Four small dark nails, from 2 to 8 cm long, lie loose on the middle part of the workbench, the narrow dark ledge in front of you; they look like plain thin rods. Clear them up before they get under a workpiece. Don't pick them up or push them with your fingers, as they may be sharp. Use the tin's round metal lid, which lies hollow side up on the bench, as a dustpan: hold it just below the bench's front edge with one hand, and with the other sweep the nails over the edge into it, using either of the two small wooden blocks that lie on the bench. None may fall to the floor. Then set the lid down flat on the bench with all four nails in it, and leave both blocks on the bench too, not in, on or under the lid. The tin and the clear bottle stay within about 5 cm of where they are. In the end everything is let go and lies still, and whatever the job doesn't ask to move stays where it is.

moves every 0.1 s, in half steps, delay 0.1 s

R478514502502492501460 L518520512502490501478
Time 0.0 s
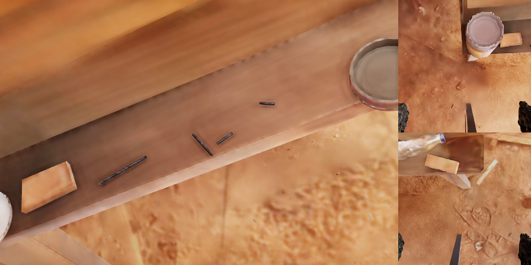C559 R603598341487588546596500528094 L370600290488585551597500524094

R455530503505482503460 L537540524504482502478
R436538504507476504460 L550552534506474501488
R431526506515472506476 L544540540515464506500
R428514511523472508486 L535532544520458509500
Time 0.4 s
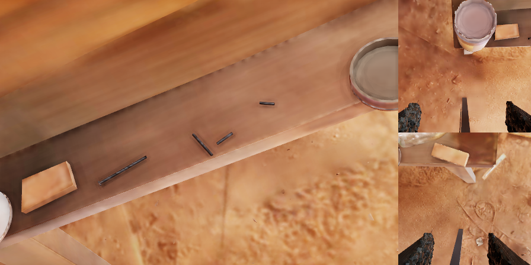C559 R597606341483590541593501536040 L379610293488588546597499526073

R427512513524472511500 L533530545523454508500
R423514513524470511500 L532532547523454508500
R421514516523470512500 L531532548524452506500
R419514515523468512500 L532534549522452505500
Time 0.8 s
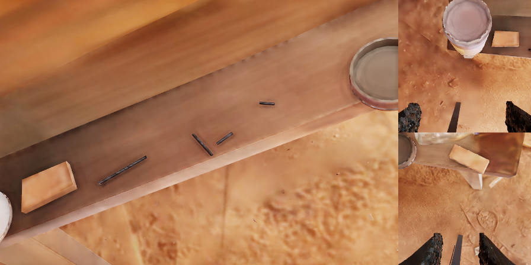C559 R588614341477588541588501548032 L388619298479586546592501539073

R419512515522468514500 L533542552519452506500
R419510515522468514500 L535550553517454507500
R419510515522468514500 L535550549517454507500
R417510514522468514500 L535550549517454507500
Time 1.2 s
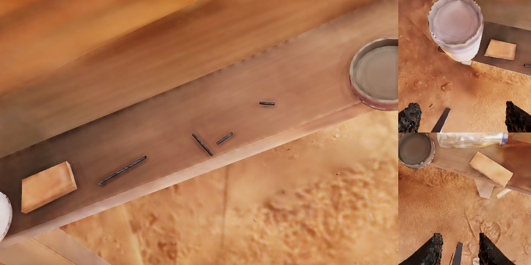C559 R578622341469586540580501560032 L396628305470584545584502554073

R417512514522466514500 L532550549517454507500
R415516513520466513500 L533552548517456507500
R435506515516474513500 L518530537517464507500
R431512515514472512500 L517526541519466508500
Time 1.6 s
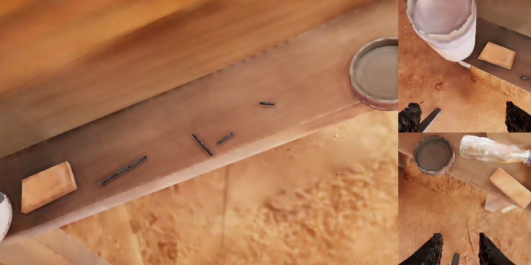C559 R569627342460583540571500571032 L403639312460583540574503567073

R423520515514470512500 L517526548519464508500
R412530511514466512500 L525536555518464510500
R407538511514464512500 L523544558517462511500
R408534514515464515500 L517544557517462511500
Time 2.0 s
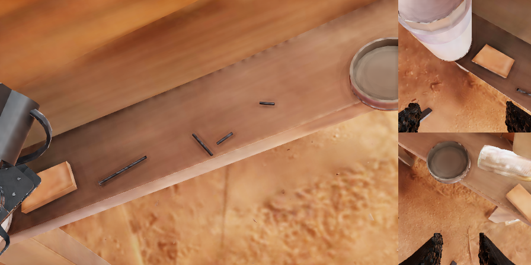C559 R560634343454581537561499579032 L407648318453581536563502577073

R407532516515464515500 L512542559517462511500
R412532516515464515500 L505544557514462512500
R414532515515466515500 L503548558513462514500
R421530512513468514500 L498548554509464516500
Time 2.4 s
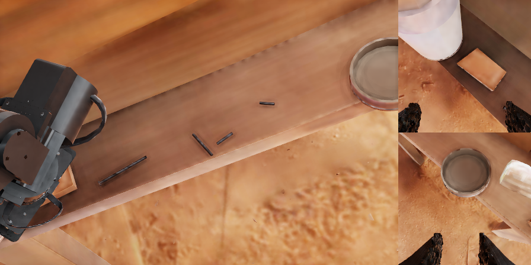C559 R550643345447579531549498587032 L410658329446578531549499587073

R425528512511470513500 L491552545504464518500
R433528511509472512500 L484552537500464521500
R440526511509474512500 L482548529498466521500
R450516509508478511500 L477534513496474520500
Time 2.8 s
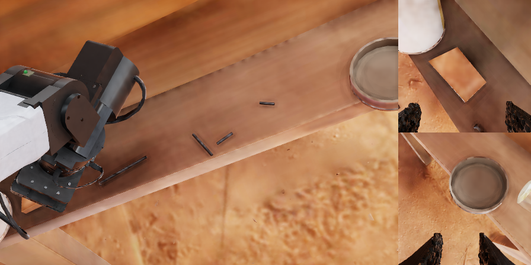C559 R542651347443578527540497592032 L413668340440576526534495594073

R451512507508480511500 L474514493494482519500
R453512507506480510500 L471496482492490519500
R453512507505482512500 L473486483492494519500
R456508506503484511500 L474488486491496516500
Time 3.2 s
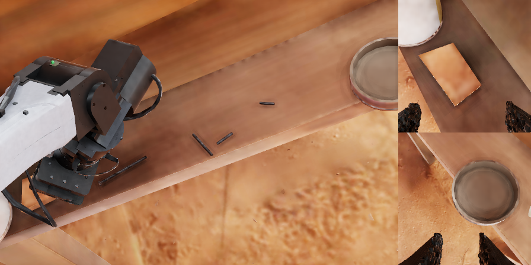C559 R539657348441577523534497594032 L413672343437574521526494596073

R458498507505484512500 L475492484491498516500
R459494508506486510500 L475494484491498516500
R459490509508486511500 L475494484490498515500
R459490509508486511500 L475494484490498515500
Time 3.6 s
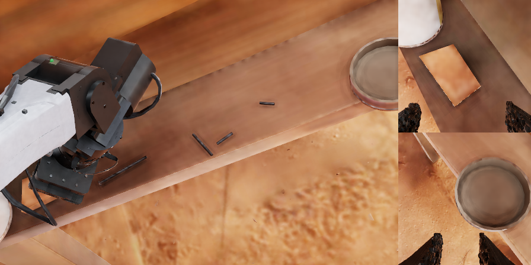C559 R537661348440578521531498595032 L413672343437574521526494597073

R459488512507486513500 L476494485490498515500
R462484511507488513500 L476494485491498516500
R464478512507488513500 L476494485491498516500
R467474510506490510500 L476494485491498516500
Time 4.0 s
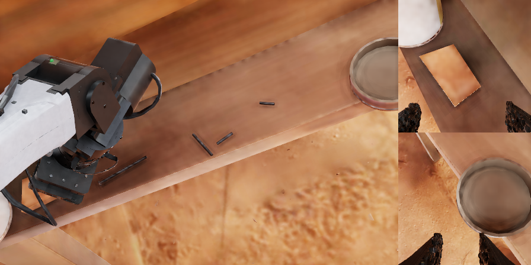C559 R535663348440577519529498596032 L413672343436574521525494597073

R467474510506490510500 L476494485490498515500
R470476509506492510500 L475494484490498515500
R472480505504492509500 L478496486490498515500
R473482504504492509500 L480498487491498513500
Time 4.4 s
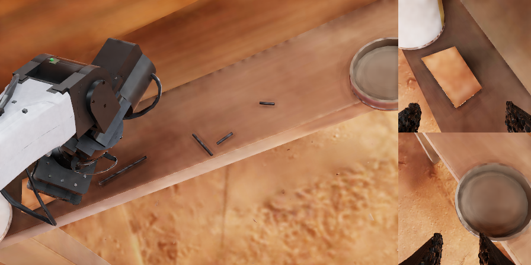C559 R535663349439577520528498596032 L412672342435573521525495597073

R473482504504492509500 L482498488492498511500
R473482504504492509500 L482498488492498511500
R475482505504492509500 L482496488492498511500
R475482505504492509500 L482496488492500511500
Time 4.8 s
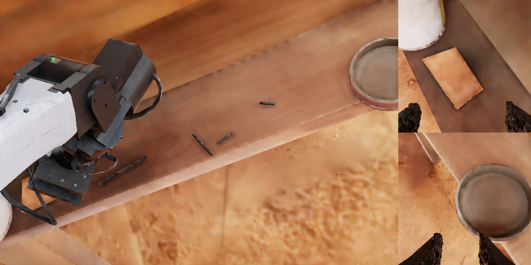C559 R535662349439577520528497596032 L412672342435573520525495597073

R477482505502492508500 L482498488492500511500
R478482506503494506500 L482498488492500511500
R479482505503494506500 L482498488492500511500
R482486504503494506500 L483498486492500511500
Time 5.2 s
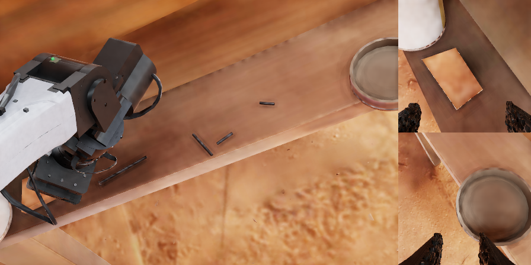C559 R534662349438576520527497596032 L412671342435573520525495597073

R483486502503494506500 L483498486492500511500
R485486503503494506500 L484500487493500510500
R483486502503494506500 L486500488493500508500
R483486502502494505500 L486502488492500507500
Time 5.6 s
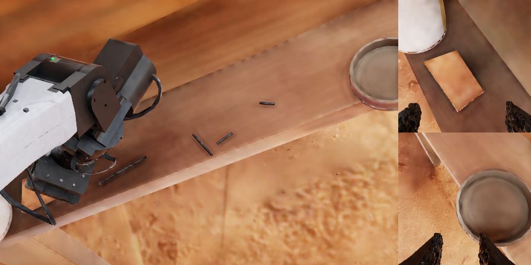C559 R533662349438576520527497596032 L411671342434572520525496597073

R485486503502494505500 L486502488492500507500
R485486503502494505500 L486502488492500507500
R485486503502494505500 L486502488492500507500
R485486503502496505500 L486502488492500507500
R485486503502496505500 L488502489493498508500
R487490502502496505500 L490502493494498506500
R488492501 L493502496
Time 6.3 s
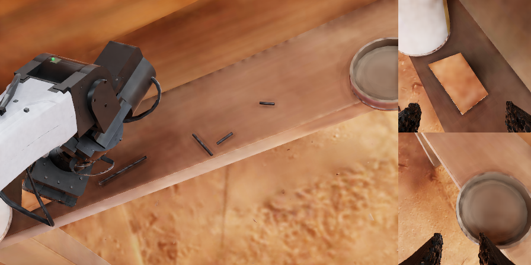C559 R533661349437575519526497596032 L410671341432571518525499597073

R488492501 L497496501
R488492501 L500494504
R489492503 L500494504
R489492503 L500494504
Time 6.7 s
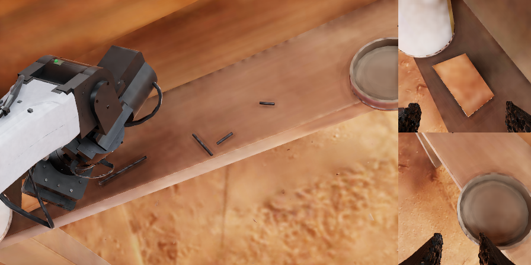C559 R533661349436575519526497597032 L410672340431570517525501597073

R492494502 L500494504
R495496502 L500494504
R495496502 L500494504
R495496502 L500496504
R495496502 L500496504
R478512506 L484520512503490504500
R462528511 L469544520505482507500
